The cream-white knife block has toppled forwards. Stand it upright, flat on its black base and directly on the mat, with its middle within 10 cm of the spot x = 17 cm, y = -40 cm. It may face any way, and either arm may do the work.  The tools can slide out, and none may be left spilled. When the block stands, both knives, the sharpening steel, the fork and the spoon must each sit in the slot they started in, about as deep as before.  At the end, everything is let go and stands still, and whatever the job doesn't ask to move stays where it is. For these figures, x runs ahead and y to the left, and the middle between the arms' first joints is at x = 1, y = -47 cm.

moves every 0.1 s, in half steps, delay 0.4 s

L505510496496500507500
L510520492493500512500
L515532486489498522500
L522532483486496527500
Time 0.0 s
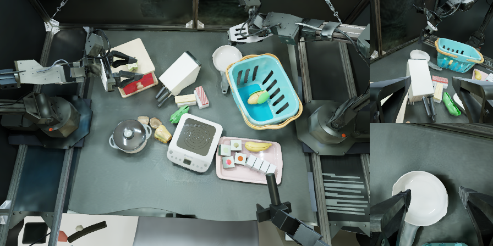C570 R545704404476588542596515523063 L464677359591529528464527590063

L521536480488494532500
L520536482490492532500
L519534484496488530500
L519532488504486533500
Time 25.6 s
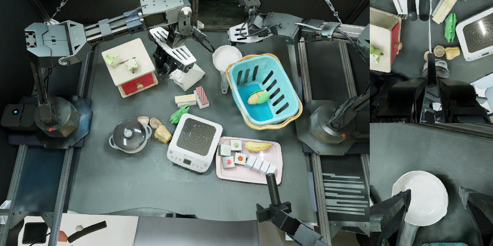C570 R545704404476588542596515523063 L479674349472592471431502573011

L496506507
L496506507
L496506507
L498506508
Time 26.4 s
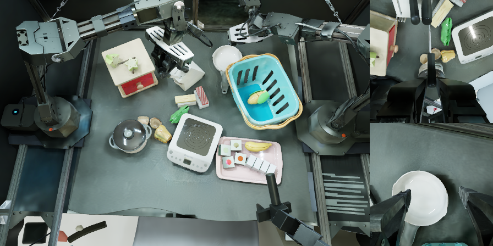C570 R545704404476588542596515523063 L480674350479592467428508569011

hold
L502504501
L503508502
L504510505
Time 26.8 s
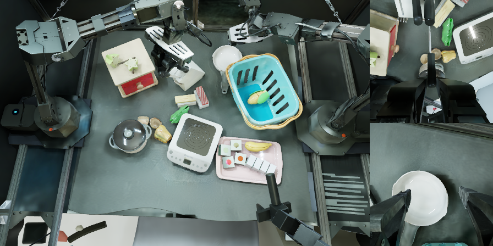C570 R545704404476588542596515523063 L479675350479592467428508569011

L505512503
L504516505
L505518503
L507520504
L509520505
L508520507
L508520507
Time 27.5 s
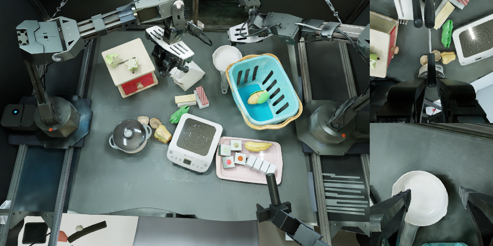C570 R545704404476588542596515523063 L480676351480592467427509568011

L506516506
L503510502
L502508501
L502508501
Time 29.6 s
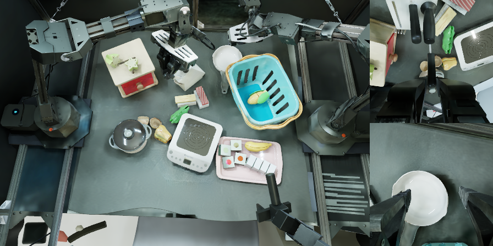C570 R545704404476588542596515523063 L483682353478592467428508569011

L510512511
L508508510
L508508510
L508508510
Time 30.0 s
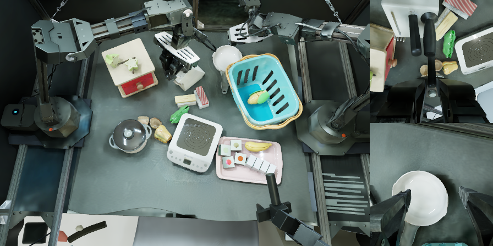C570 R545704404476588542596515523063 L484686354478592466428508569011

L508504507
L508502507
L508504507
L506502506
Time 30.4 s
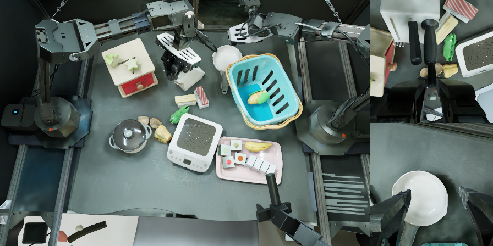C570 R545704404476588542596515523063 L485688355478592466428508569011

L505498503
L502496504
L502496504
L502496504
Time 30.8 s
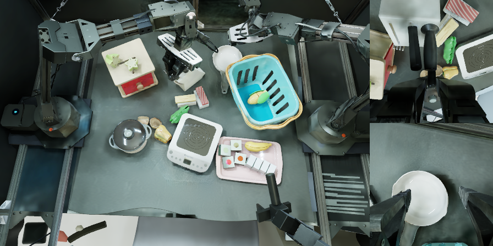C570 R545704404476588542596515523063 L486690356478592466428508569011

L502496504
L502496504
L502496501
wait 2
L502498501501500498514
L502498501501500498513
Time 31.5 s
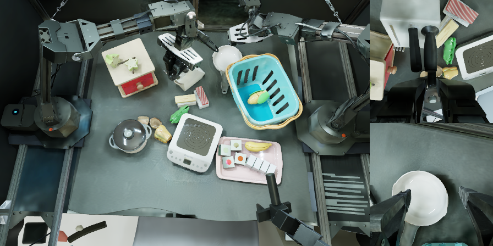C570 R545704404476588542596515523063 L486690356479592467428508569011

L500498500501500498510
hold
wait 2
L494486494
L489472491
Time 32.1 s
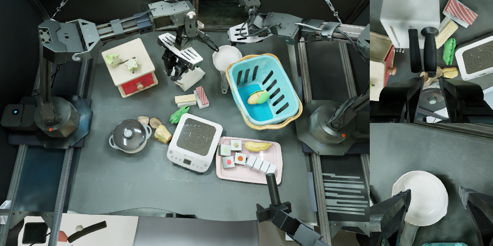C570 R545704404476588542596515523063 L487690356479592467428508569022

L481450484500500500511
L477434477500500500511
L478428475500500500517
L480430474500500500512
L485442475500502500517
L490454478501502498512
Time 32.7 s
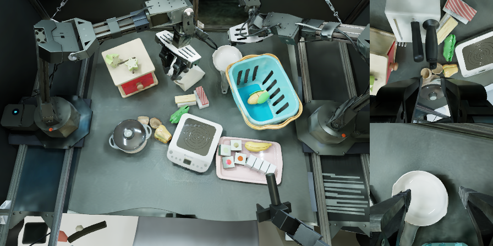C570 R545704404476588542596515523063 L484685356479592467428508569030

L496472484501502498507
L498484487
L502492489
L501494491
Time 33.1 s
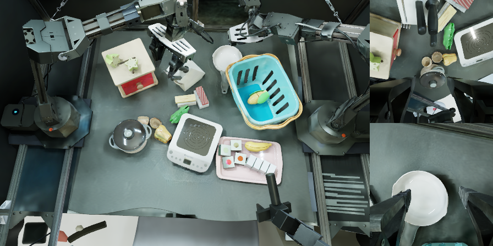C570 R545704404476588542596515523063 L481675353479592467428508569051

L501494491
L501494491
L502494492
L502498497
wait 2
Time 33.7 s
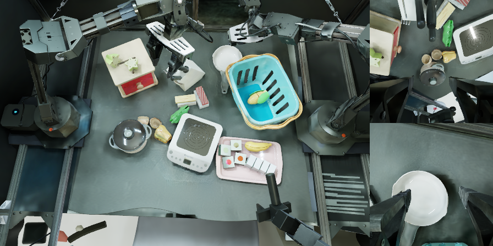C570 R545704404476588542596515523063 L480672352479592467428508569055

hold
hold
hold
hold
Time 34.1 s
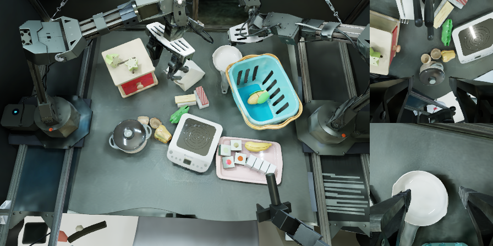C570 R545704404476588542596515523063 L480672351479592468428508569055

hold
hold
hold
hold
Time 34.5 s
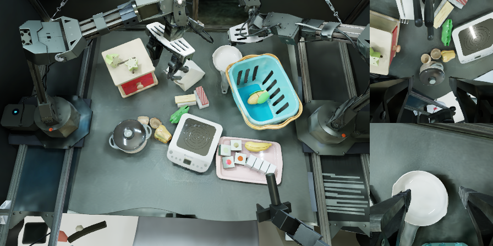C570 R545704404476588542596515523063 L480672351479592468428508569055

hold
hold
hold
hold
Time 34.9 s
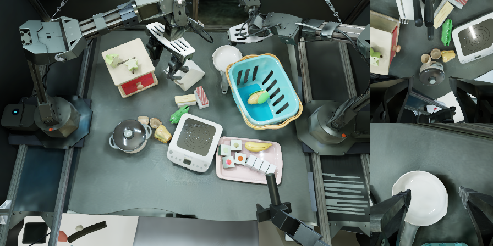C570 R545704404476588542596515523063 L480672351479592468428508569055

done
